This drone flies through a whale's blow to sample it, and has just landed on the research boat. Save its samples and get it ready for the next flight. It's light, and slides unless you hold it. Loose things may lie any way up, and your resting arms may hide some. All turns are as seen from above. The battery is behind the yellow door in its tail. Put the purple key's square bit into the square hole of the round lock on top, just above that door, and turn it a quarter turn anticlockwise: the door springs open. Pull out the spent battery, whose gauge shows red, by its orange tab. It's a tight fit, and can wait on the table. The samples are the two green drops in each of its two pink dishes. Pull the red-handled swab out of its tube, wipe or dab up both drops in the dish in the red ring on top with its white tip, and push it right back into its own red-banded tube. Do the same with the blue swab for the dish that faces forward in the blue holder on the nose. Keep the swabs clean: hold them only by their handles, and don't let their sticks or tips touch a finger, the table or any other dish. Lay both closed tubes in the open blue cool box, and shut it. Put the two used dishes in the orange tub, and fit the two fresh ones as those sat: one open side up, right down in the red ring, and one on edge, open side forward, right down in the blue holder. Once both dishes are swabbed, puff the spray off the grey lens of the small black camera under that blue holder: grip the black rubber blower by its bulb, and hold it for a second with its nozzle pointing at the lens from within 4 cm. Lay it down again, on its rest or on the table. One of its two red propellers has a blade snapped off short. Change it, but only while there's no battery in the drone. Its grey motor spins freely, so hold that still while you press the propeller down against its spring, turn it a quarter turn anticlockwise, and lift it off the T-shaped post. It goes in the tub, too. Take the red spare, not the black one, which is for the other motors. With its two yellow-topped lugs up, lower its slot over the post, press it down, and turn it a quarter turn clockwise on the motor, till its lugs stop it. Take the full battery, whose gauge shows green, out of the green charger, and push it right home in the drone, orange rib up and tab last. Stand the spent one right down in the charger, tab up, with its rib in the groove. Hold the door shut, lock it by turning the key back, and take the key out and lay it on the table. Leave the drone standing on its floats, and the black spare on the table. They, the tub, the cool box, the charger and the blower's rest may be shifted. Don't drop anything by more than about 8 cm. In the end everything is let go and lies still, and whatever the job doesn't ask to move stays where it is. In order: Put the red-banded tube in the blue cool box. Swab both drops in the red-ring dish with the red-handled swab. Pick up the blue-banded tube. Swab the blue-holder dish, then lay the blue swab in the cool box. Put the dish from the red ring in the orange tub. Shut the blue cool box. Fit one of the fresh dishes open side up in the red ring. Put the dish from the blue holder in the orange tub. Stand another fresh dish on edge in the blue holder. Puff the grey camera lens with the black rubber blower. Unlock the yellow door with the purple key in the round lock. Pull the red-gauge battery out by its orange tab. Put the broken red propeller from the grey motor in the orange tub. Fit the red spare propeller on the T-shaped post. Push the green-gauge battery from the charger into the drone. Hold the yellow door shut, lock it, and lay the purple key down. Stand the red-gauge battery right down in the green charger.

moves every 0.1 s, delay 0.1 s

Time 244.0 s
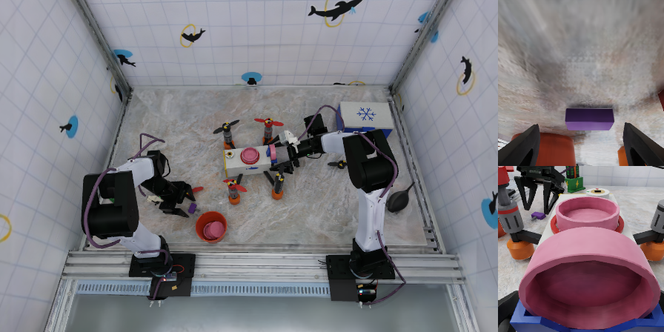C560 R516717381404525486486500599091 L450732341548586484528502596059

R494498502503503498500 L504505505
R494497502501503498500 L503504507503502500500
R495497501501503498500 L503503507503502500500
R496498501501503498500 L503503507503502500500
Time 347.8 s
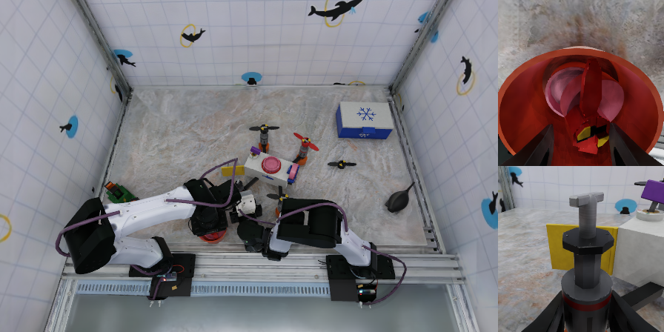C560 R492718353475507597597499525030 L472722319498600499598502522039

hold
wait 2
L501486500
L501473501
L497469503500492499500
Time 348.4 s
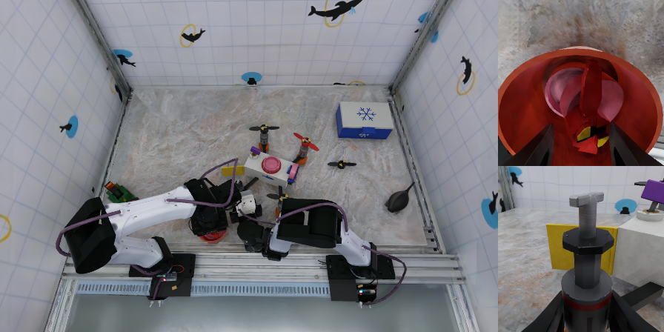C560 R492718353475507597597499525030 L473720320499600499598501522039

L491472504499484498500
L481480506498478499500
L478483510497474499500
L480485513497473498500
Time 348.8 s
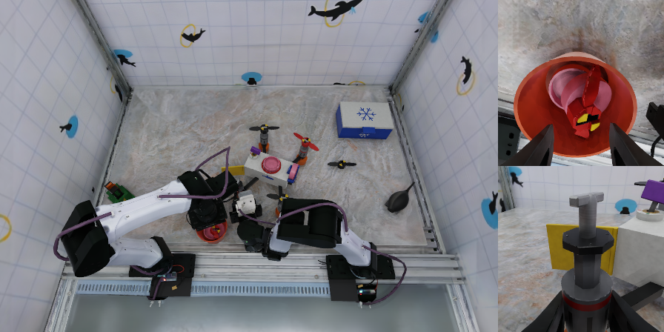C560 R492718353475507597597499525030 L471715323500600500594500535039

L482487514497473497500
L484489515497474496505
L486491515497474496505
L488492516497474495505
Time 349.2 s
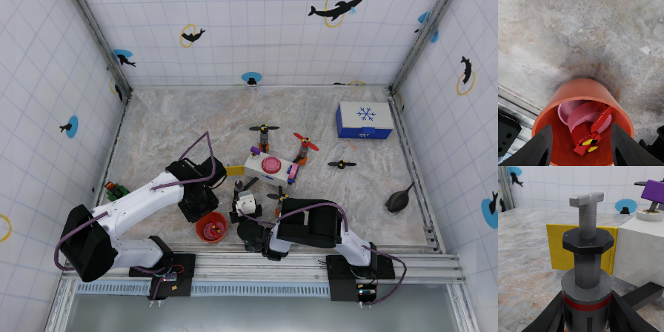C560 R492718353475507597597499525030 L465713330500600500581500559043

L489494517497474495500
L489497518497474496500
L489498519497474496500
L490498521498474495505
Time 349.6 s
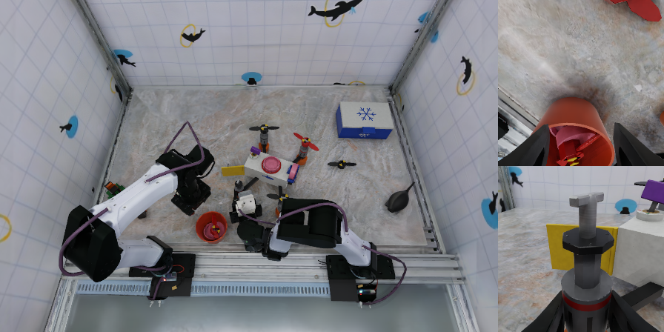C560 R492718353475507597597499525030 L458713336502600498560500580046

L490498523499473494505
L491498524500473494505
L491499525500473494500
L491499526501474494500
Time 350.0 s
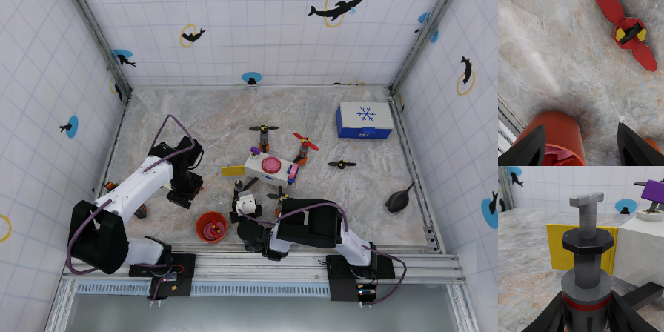C560 R492718353475507597597499525030 L453714343504600497536501593052

L491499526501473494500
L491499526501473494500
L491499526501474494500
L495498520501480494500
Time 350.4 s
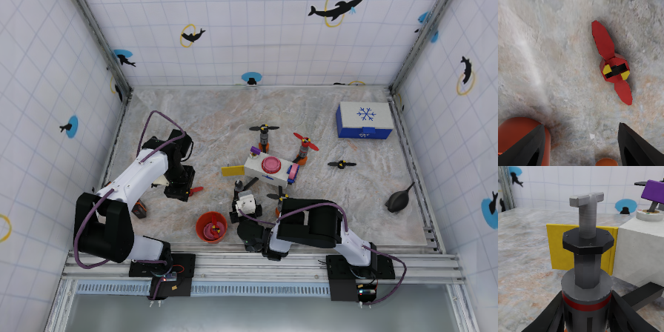C560 R492718353475507597597499525030 L448716350506600498511501599052

L496498517501482494500
L497498515501484494500
L497498515501484495500
L498498514501486495500
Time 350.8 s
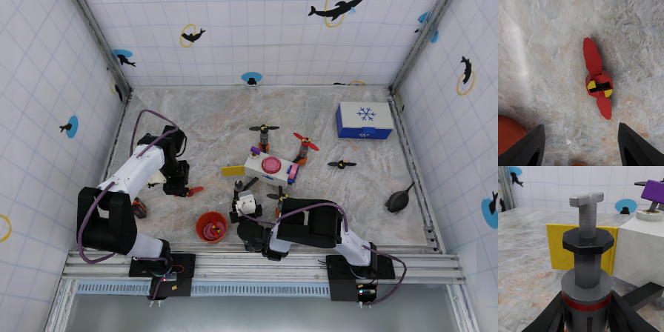C560 R492718353475507597597499525030 L446716353508600499497501600052

L499499513501486495500
L499501512501485495500
L499502511501484495500
L500502510501485495500
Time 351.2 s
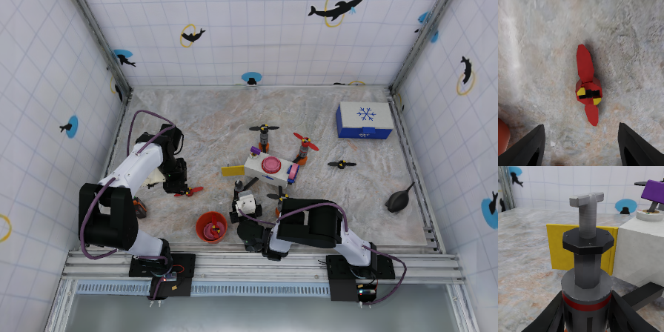C560 R492718353475507597597499525030 L445718356509600501484501599052

L501501508501488495500
L501501505500492496500
L502500502500495496500
L502500501499496496500
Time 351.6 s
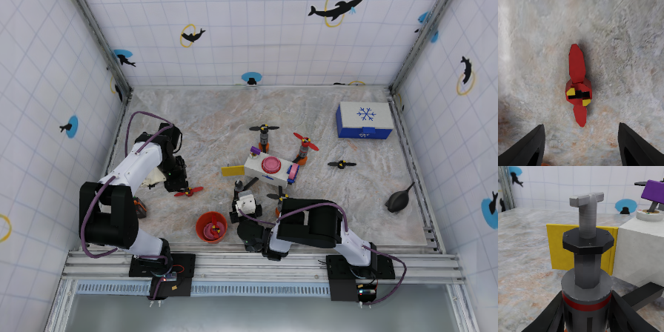C560 R492718353475507597597499525030 L445718357510599503477499597052

L502500501499497497500
L501500500499497497500
L501499501500498497500
hold
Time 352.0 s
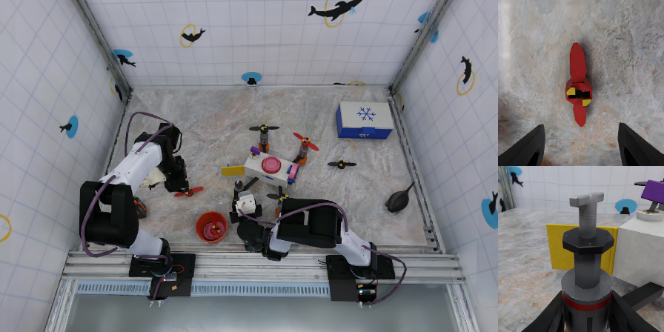C560 R492718353475507597597499525030 L445718357512599503474501597052

hold
hold
hold
hold
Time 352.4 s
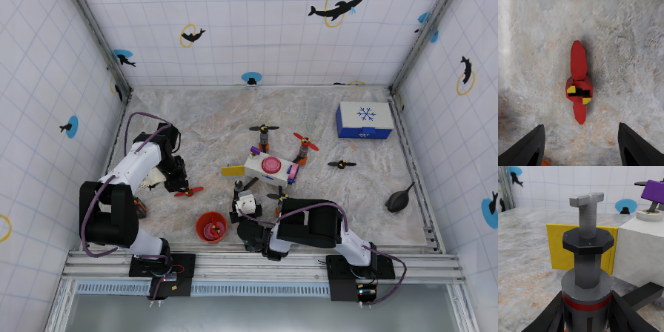C560 R492718353475507597597499525030 L445718357513599503474501596052

hold
L501508503
L502516505503500500500
L503523504
L502528499
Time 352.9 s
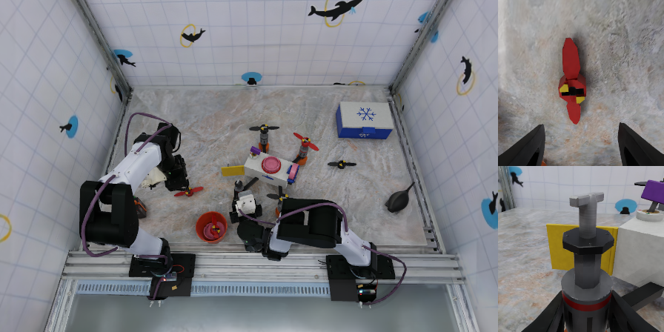C560 R492718353475507597597499525030 L445721359514599505473498596052

L503527498
L503524498
L503519499
L503516499
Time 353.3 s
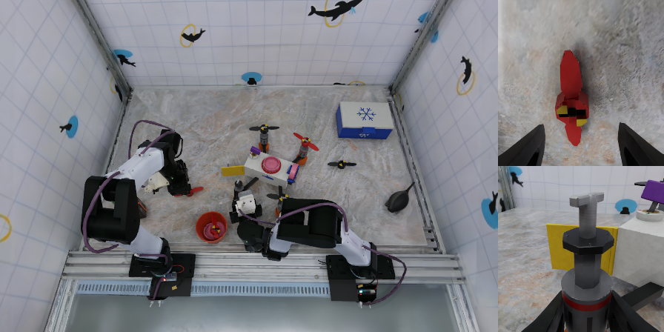C560 R492718353475507597597499525030 L445726359514599506472498596052

L503515498
L504515495
L504515494
L504514493497501501500
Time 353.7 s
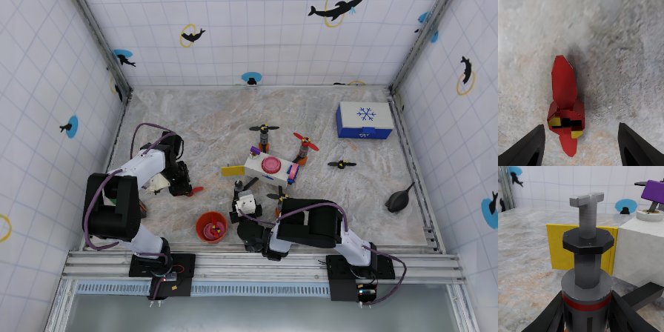C560 R492718353475507597597499525030 L445729360514599507472497596052

L503514491496501501500
L503513491496501501500
L502511491497502501500
L502509492497502501500
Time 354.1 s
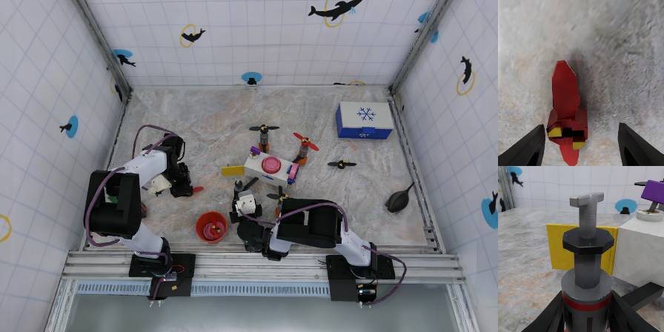C560 R492718353475507597597499525030 L445732359514599506471498596052

L502507492498502501500
L502507492497502501500
L502507491497502501500
L502506492497502501500
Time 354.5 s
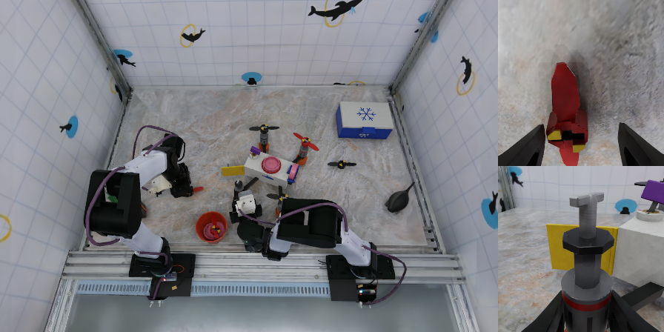C560 R492718353475507597597499525030 L446732359514599506471498596052

L502505493
L501503495
L500502497
L499501498
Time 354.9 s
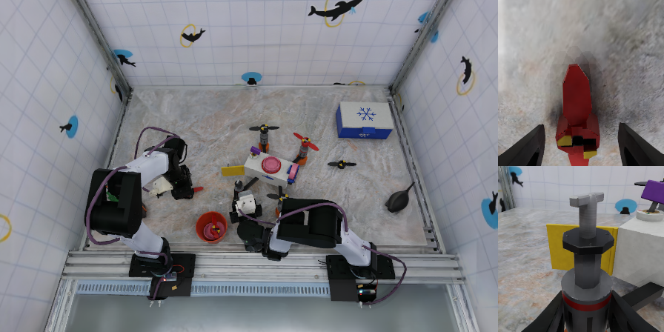C560 R492718353475507597597499525030 L446734357514599503473500596052

hold
hold
L500500500500500500460
L500500500500500500460
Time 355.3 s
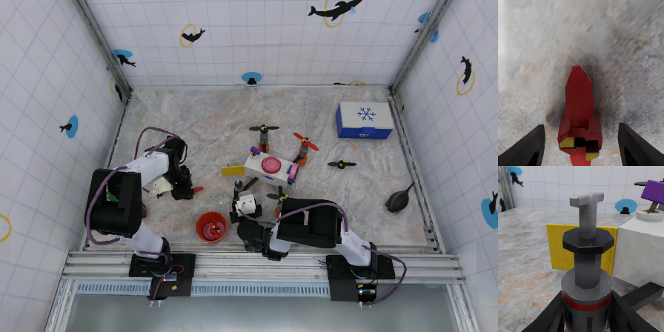C560 R492718353475507597597499525030 L446734357514599503473501596042

L500500500500500500468
L500500500500500500473
L500500500500500500473
L500500500500500500473
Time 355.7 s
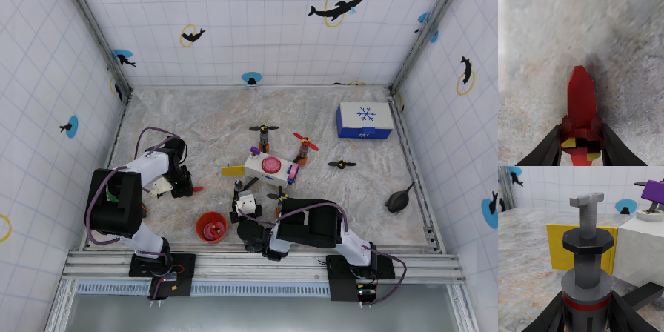C560 R492718353475507597597499525030 L446734357514599503473501596028

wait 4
L500488500
L500476500
L507461501500505499490
L513448504502509499490
L526440504503514498490
L533440498501517498490
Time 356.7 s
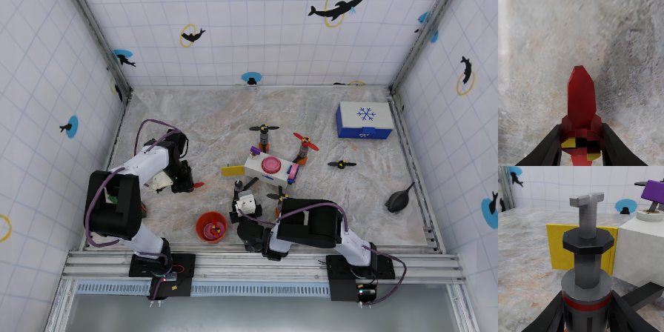C560 R492718353475507597597499525030 L449725359514599503477500597028

L535442493500519498490
L534443490499519498490
L533444490499519498490
L534445490498519498490
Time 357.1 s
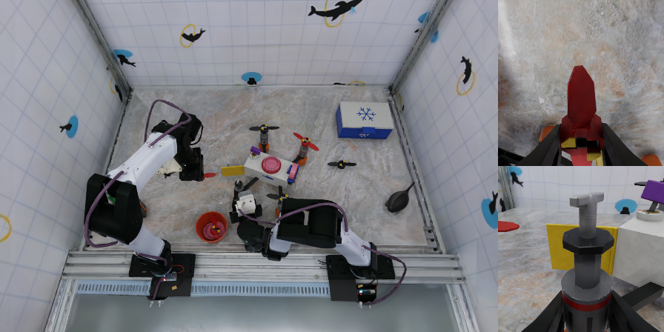C560 R492718353475507597597499525030 L461709361516599504496497600028

L535457488497519499490
L535469485495518500490
L526481483495515501490
L527484483496514501490
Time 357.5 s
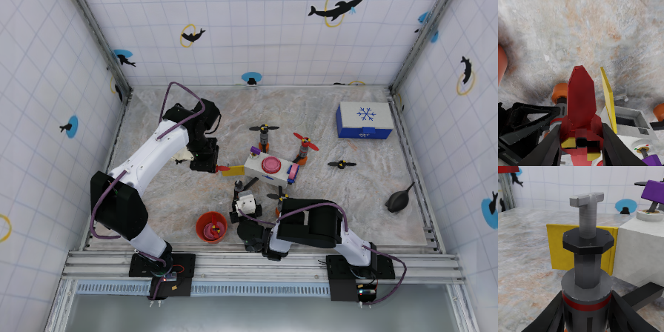C560 R492718353475507597597499525030 L476695360517598500516497599028

L530485483497514501490
L527487486498513500490
L525489487499512500490
L520490487499511501490
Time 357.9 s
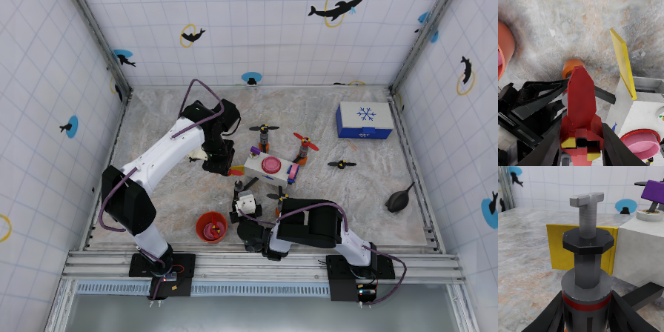C560 R492718353475507597597499525030 L484693356516599497528498596028

L520489488500511501490
L516490491500510501490
L507496494500507501490
L502501497500506500490
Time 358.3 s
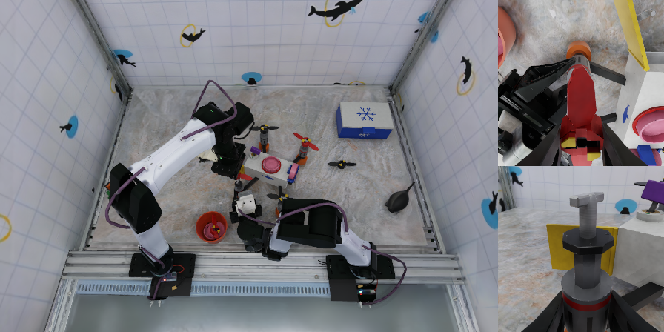C560 R492718353475507597597499525030 L491692352515599495537499593028

L500504498500505500490
L500505498500504500490
L501505500500504500490
L502505501501503499490
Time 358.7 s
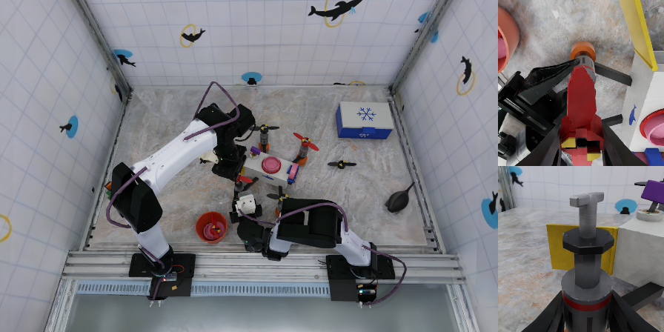C560 R492718353475507597597499525030 L491694351514599493539501592028

L503507502501503499490
L502508502501503499490
L503504502502503499490
L503501503502502499490
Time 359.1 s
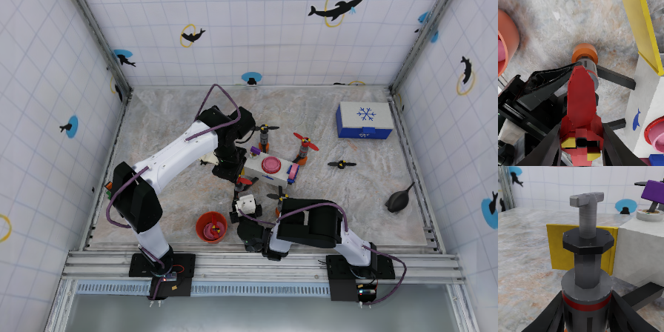C560 R492718353475507597597499525030 L491696351513599492540502592028

L503499502502502499490
L502499502502502499490
L502499502
L502499502
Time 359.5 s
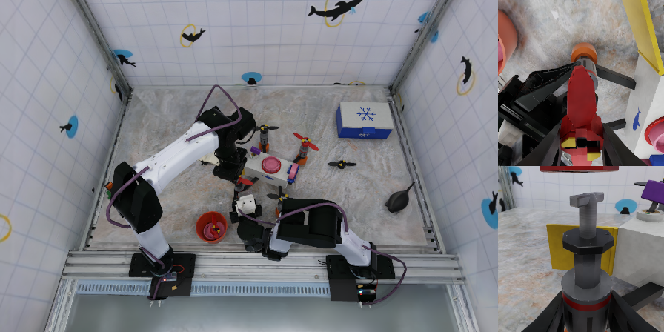C560 R492718353475507597597499525030 L491696351514599493540501592028

L501499501
hold
hold
hold
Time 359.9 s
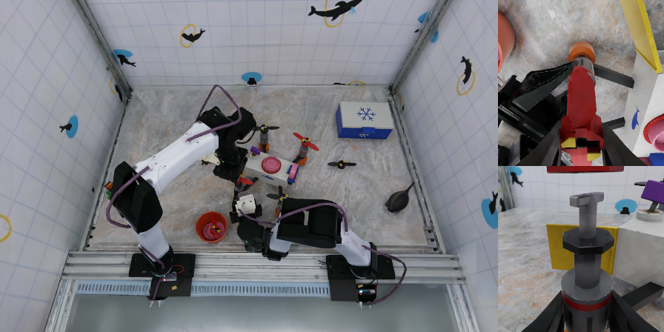C560 R492718353475507597597499525030 L492696352514599493541500591028

hold
L500500500
L500502500
L501504500
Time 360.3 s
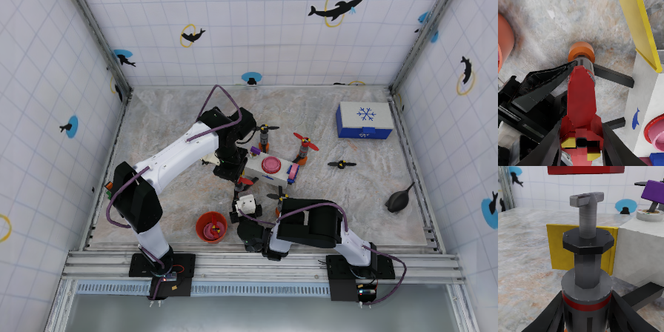C560 R492718353475507597597499525030 L492697352514599493542500591028

L501504500
L501504501
L501504501
L501503501
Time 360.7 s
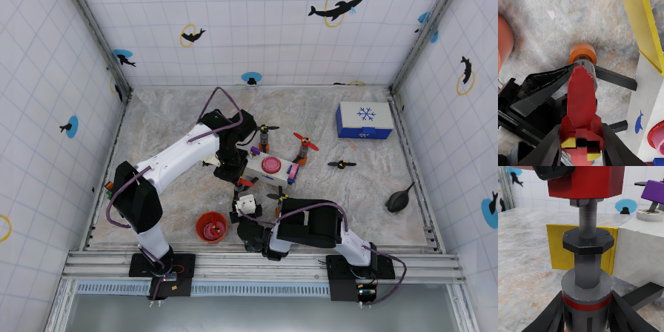C560 R492718353475507597597499525030 L492699351514599493542500591028

L501504501
L500502501
hold
hold
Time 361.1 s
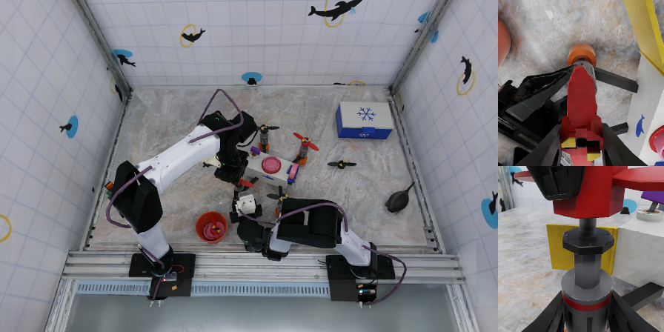C560 R492718353475507597597499525030 L492700351514599493542500591028

hold
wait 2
L500503500
L500507500501501500490
L500509500
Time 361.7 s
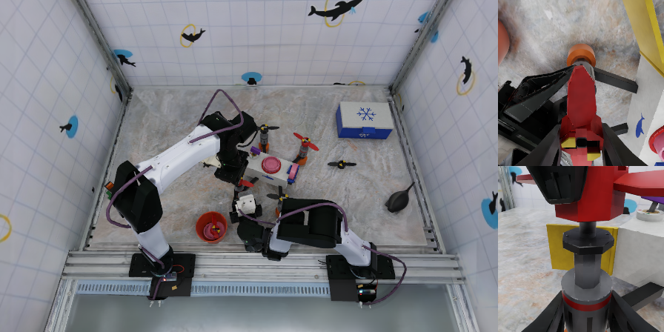C560 R492718353475507597597499525030 L492701351514599493542500591028

L501508501
L500506501501502500490
L500505501
L500507501
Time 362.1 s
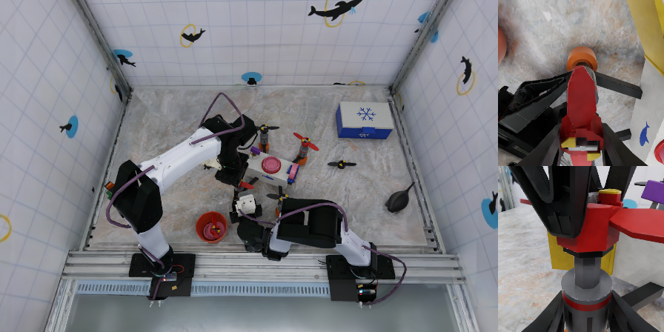C560 R492718353475507597597499525030 L492704351514599493543500590028

L501508501
L501507501
L501507501
L500507501
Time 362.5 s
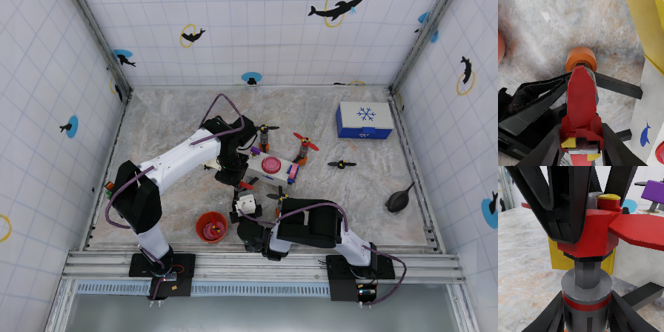C560 R492718353475507597597499525030 L492704351514599494543499590028

L500507501
L500507500
L500507500
L500507500
L500507500
L500507500
L500507500
L500507500
L500507500
L500507500
L500507500
L500507500
L500507500499509502490
L500507500499517502490
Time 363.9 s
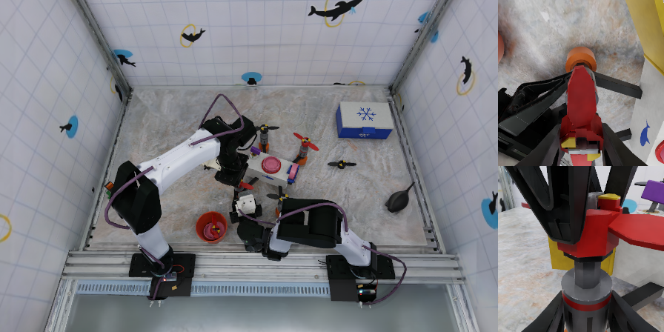C560 R492718353475507597597499525030 L492704351515599494545499589028

L500507500499524501490
L500507501499527502490
L500507501498528502490
L500507500497528502490
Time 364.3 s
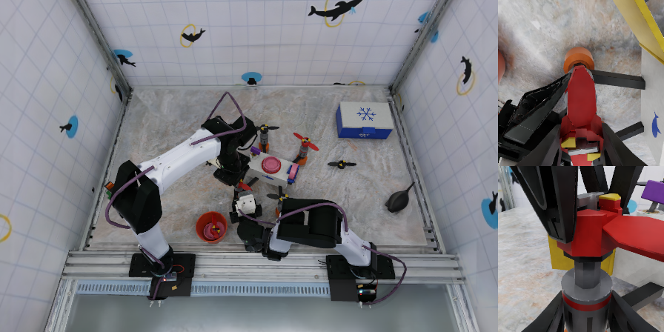C560 R492718353475507597597499525030 L492704351514599493564497577028

L500507500497529502490
L499507500497529502490
L499507500497529503490
L499507500497529503490
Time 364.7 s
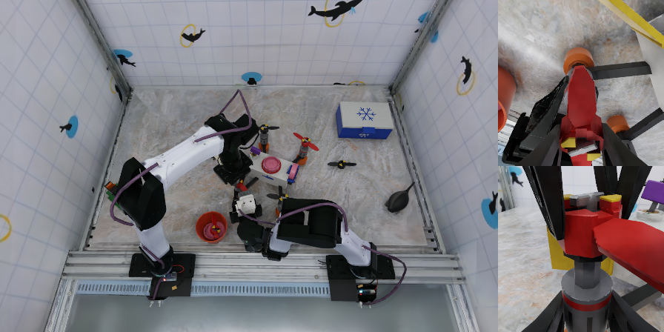C560 R492718353475507597597499525030 L492704351511599490583497556028

L499507500497529503490
L499507500498529502490
L499507500498530502490
L499507500498530503490
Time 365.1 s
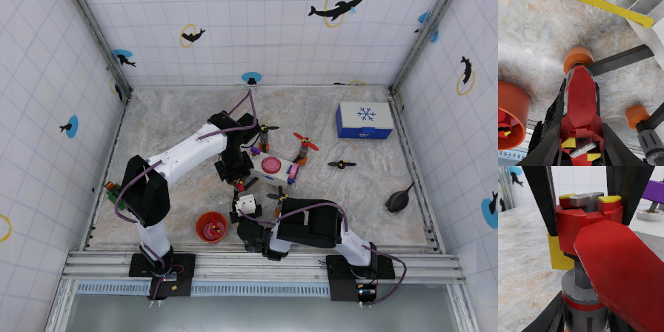C560 R492718353475507597597499525030 L492704351508599488594497535028

L499507501498530504490
L499507501498530504490
L499507501498530503490
L499507501498530503490
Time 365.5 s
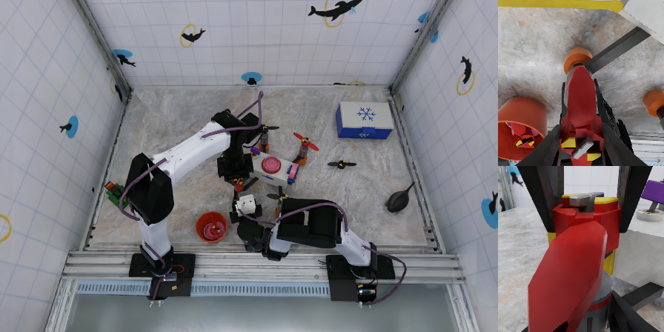C560 R492718353475507597597499525030 L493704351504599486600497508028

L499507501498530503490
L499507501498530503490
L499507501498530503490
L499507501498530504490
